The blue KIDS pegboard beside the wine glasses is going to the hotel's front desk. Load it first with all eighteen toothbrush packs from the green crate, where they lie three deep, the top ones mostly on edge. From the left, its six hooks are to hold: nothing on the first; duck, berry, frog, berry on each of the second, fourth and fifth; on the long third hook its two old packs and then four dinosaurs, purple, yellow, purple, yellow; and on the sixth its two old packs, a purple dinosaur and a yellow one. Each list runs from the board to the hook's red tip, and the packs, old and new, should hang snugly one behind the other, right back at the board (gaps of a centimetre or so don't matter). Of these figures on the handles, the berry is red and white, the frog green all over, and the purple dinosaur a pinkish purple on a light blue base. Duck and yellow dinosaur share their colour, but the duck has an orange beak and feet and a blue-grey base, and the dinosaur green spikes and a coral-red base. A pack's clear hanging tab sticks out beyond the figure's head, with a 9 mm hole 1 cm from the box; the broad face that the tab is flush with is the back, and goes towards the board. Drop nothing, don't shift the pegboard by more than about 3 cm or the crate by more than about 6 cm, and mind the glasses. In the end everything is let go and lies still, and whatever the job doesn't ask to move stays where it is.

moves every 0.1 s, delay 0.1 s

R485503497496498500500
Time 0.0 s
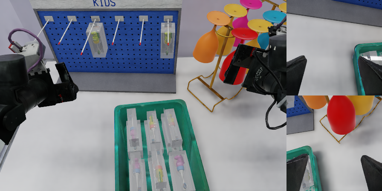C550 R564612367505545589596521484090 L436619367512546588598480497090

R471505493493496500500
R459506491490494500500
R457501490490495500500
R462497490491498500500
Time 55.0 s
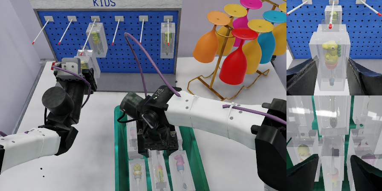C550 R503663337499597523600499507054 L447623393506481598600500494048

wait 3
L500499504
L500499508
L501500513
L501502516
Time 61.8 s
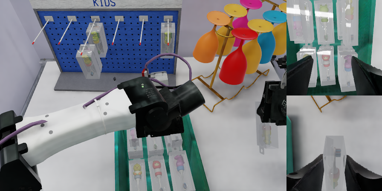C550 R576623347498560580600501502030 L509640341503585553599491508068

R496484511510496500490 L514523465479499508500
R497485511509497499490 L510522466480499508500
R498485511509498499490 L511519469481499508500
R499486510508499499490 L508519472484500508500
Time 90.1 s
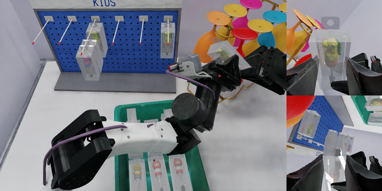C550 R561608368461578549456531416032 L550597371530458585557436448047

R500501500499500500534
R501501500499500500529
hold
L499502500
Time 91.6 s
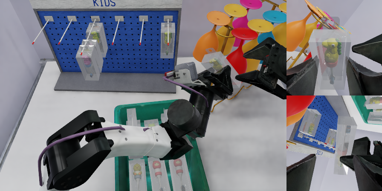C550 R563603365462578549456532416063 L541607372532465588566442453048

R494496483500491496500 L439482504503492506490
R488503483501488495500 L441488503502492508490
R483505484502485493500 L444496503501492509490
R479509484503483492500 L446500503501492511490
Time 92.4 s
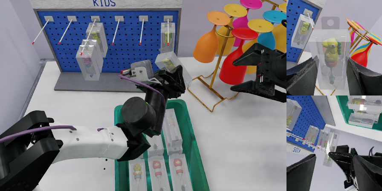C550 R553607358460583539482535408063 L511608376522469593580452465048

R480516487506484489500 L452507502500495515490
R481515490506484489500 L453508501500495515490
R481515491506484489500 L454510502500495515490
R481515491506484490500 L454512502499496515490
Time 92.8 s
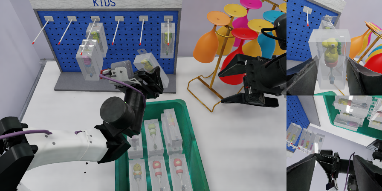C550 R546611353461586534501537407063 L496610377518472594587460472048

R481516491507484490500 L455513501499496516490
R481516491507484490500 L454513501498496516490
R482515491507484490500 L455513500498496516490
R481514491507484490500 L456513501498496516490
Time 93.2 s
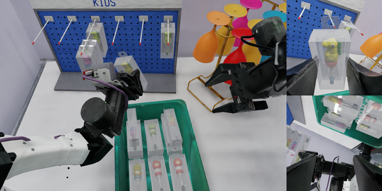C550 R538616349463588529520538410063 L481614379514475596593470479048

R482515492507484490500 L456515501498496516490
R481516492506484490500 L456517501498496516490
R481517493506484490500 L456517501498496516490
R481518493506484489500 L456516501498497515490
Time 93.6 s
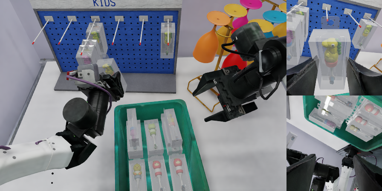C550 R532618345465590527538539416063 L466618381509478597597480486048

R480521494505484489500 L457515501498497515490
R481522495505485489500 L459515500498497515490
R478524494505483488500 L463515505497498515490
R475526492506480487500 L466515509497498514490
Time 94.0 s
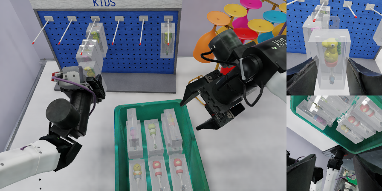C550 R524623341469592523555537425063 L451621383505480598599491493048

R471527490507478486500 L478511519498500511490
R470527490507477485500 L490510525498502508490
R471527490507477485500 L502508520499503506490
R472526492508477485500 L505494513502504503490
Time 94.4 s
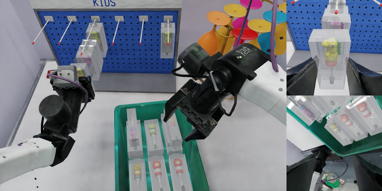C550 R513632335478596517578527444063 L445630389504488599600499496048

R471522493509477487500 L503480504506503502490
R469517494510477488500 L501477502507502501490
R468516494510477489500 L500478502507501501490
R468517493510476488500 L499479502507500500490
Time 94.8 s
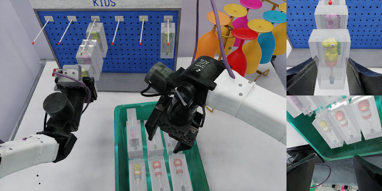C550 R503639330486598516592519466063 L446629390506488599600500494048

R469519492509476487500 L499480501506500500490
R469519492509476487500 L499485500505500500490
R471519492508477487500 L499491499
R474520491508477486500 L499496499
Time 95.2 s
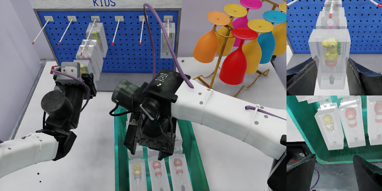C550 R492645326492598518599511487063 L446625390506483598600500494048

R481523493507481488500
R488527495506484489500
R497530499505490492500
R500529504505494495500
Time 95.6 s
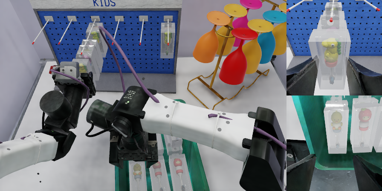C550 R486652322498598519600501504063 L446624390506482598600500494048

R502529505505497497500
R501522505504498498500
R499518505504498499500
R498515505504498500500
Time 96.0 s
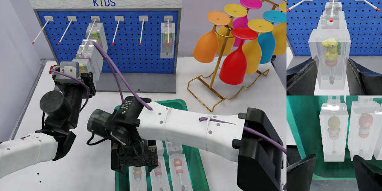C550 R487659323499598520600500506063 L446624390506482598600500494048

R500517504504499499500
R502518503504499498500
R501516503504499499500
R501516503503499499500
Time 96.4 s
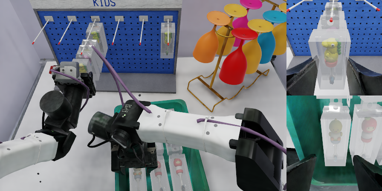C550 R487662323499598520600500506063 L446624390506482598600500494048

R501515503503499499500
R501513503503499499500
R502510503503499498500
R503508502503499498500
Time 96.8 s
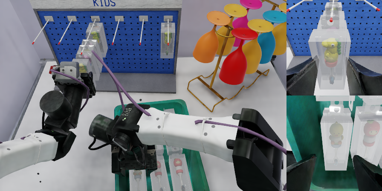C550 R486664323498598521600500506063 L446624390506482598600500494048

R503507502503499498500
R503507502503499498500
R504507502503499498500
R503506502502499498500
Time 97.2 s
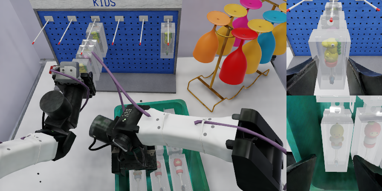C550 R487665323499598521600500506063 L446624390506482598600500494048

R502503502
hold
hold
hold
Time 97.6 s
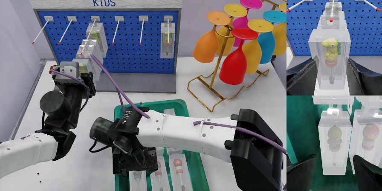C550 R487666324500597523600499507063 L446624390506482598600500494048

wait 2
R499502499 L501501503
R497504500 L501501506
R498509500 L501501506
R498514500 L501501506
R498515499 L501501506
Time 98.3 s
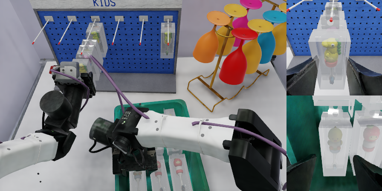C550 R487668324500597523600498507063 L446624390506482598600500494048

R498514500 L501500505
R497512500 L501500505
R497511500 L501499505
R498511500 L501499505
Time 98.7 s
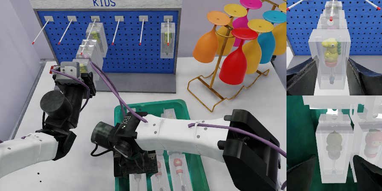C550 R487672324500597523600498507063 L446625391506483598600501494048

R498511500 L501498503
R498509500 L501498501
R498506500
R498503500
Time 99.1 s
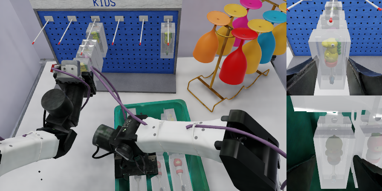C550 R487674324500597523600498507063 L446624392506483598600500494048

R498501500
R499501499
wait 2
L500499503
L500499506
L501500506
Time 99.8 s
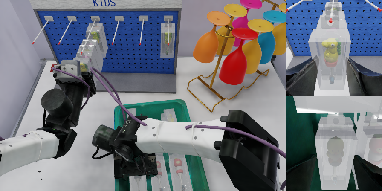C550 R487674324500597523600499508063 L446624392506482598600500494048

L500501504
hold
hold
hold
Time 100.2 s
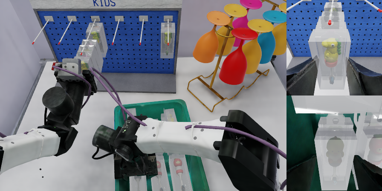C550 R487675324500597523600498508063 L447624393506483598600501494048

L500500504
L500500508
L501500513
L501500516
L501499518
L501498518
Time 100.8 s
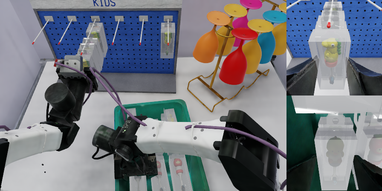C550 R487675324500597523600498508063 L447625398506484599600501494048

L501498514
L500498511
L500498509
L500497509
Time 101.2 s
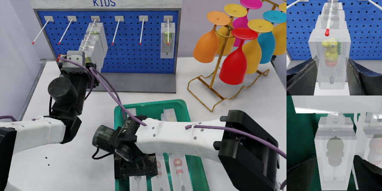C550 R487675324500597523600498508063 L447625402506484598600501494048

L500497509
L500498508
L500498509
L500499507
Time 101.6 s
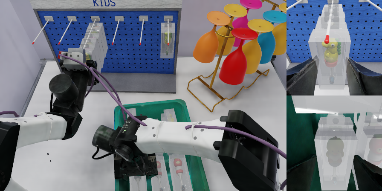C550 R487675324500597523600498508063 L447625405506484598600501494048

L500499505
hold
hold
hold
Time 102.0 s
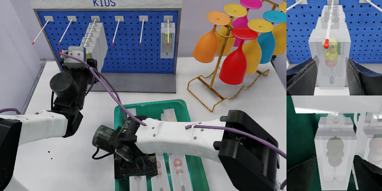C550 R487675324500597523600498508063 L448625406507483598600501494048

R500500500500500500472 L499499500501500499514
R500500500500500500472 L499500500501500499512
R500500500500500500479 L500500500500500499510
R500500500500500500488
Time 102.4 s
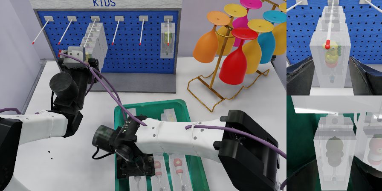C550 R487675324500597523600498508048 L447624406506482598600500494060

R500500500500500500488
R500500500500500500488
L500502488
L499503475
R503490499499500498490 L499504463
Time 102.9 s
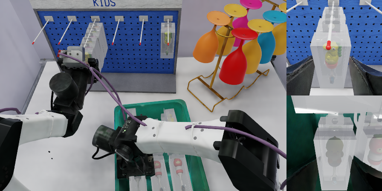C550 R487675324500597523600498508047 L447624404506482598600500494060

R506481497499500497490 L498504454
R506468497499500497490 L499503454
R504456497 L499506456
R501446499 L498512462492499500500
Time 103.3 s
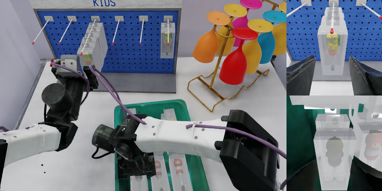C550 R488671323502598522600496508047 L446621393507479598600499492060

R501442500501499501490 L497517468487499500500
R503451500 L498519478486499500500
R504455503504497503490 L499526483479500499500
R506457506508495505490 L500533487472501499500
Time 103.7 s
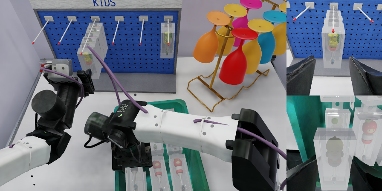C550 R486659324501597523600498508047 L445618386507482598600496492060

R508457512513492509490 L501532487467502497500
R508453519519489512490 L501521486468502496500
R510453524524488513490 L501521485467503495500
R508458529527487513490 L500529483465503496500
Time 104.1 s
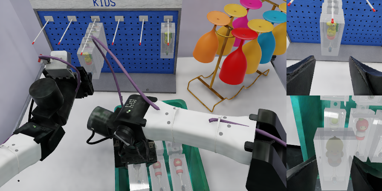C550 R489651325493595531599502515048 L446619384509505599599490491060

R504463534529488512490 L498533481463503496500
R501465538530489512490 L499533479463504496500
R498463541531490512490 L500531479464504496500
R497460543533491512490 L501532478464504496500
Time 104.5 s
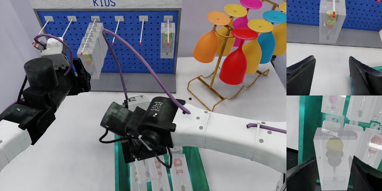C550 R492646331480584550595505529048 L445620382513533593598482493060

R497456547534493512490 L501532476463504495500
R497454550535495512490 L501529475464504495500
R496452553536498512490 L500526474465504495500
R496451554536499511490 L501524472465505495500
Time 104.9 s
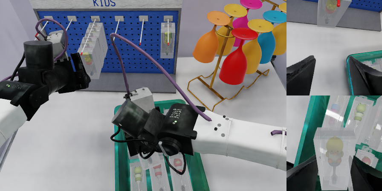C550 R493641339472570566593502537048 L445623380517554582597477495060

R495450555536501511490 L501522474473504496500
R495448556536503511490 L501519477480503498500
R495446556537505512490 L501517479487502499500
R495445556537507512490 L501512483491501500500
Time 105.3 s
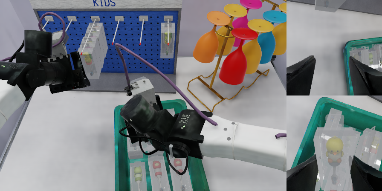C550 R492637352468550581592495539048 L445626376521568570596473497060

R495445555537509512490 L500508489494501500500
R495447554536511512490 L500506491495501500500
R496454552534513511490 L500505493496501500500
R498461550533515511490 L499503495
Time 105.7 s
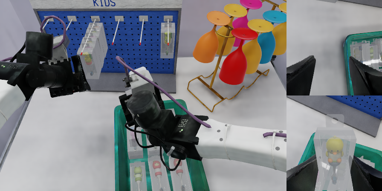C550 R489631365471524593594489533048 L446628374521571567596473498060

R501464546531517512490 L499501498
R503465542531519513490
R506467538529522515490
R509470534527523516490
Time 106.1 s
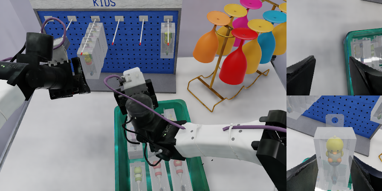C550 R487632376482501598597485518048 L445628373521572566596473498060

R511468532523522516490
R512461530520519517490
R514457525517515516490
R514459522513510514490
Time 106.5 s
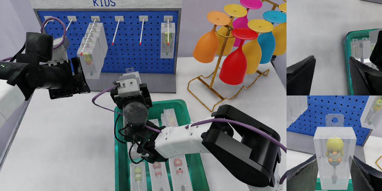C550 R487633384498486599599488500048 L445628373521572566596473498060

R512466519510507511490
R509473517507504508490
R506476516506503507490
R505479516505502505490
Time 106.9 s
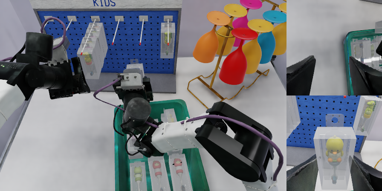C550 R489630388504481598600493494048 L445628373521572566596473498060

R504480516505502505490
R503481516505501505490
R502481513505501504490
R502481510505500504490
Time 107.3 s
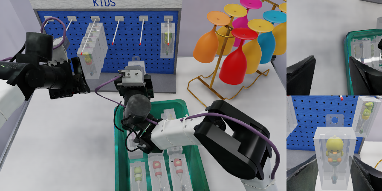C550 R490630391506481598600494492048 L445628373521572566596473498060

R501481508505500504490
R501480507505499504490
R501480507505499504490
R501480507505499504490
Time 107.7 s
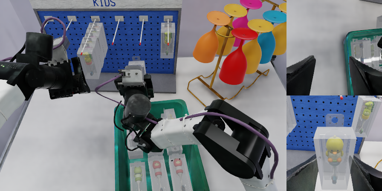C550 R490630391506481598600494492048 L445628373521572566596473498060

R501481506505500504490
R500485504504500503490
R499491501
R499498499
